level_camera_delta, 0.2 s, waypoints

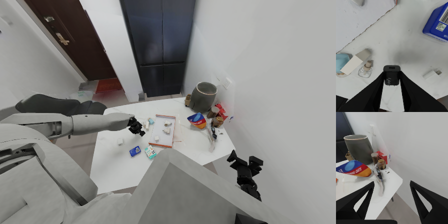R 444 595 111, 49 34 80, 86 -2 -51, 89. L -269 826 364, -1 100 2, -64 1 -77, 36. Base. Head 31 55. Camera 909, 1 81 58, 100 -2 0

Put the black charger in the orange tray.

R500500500 L526487507499492501494 B500500500
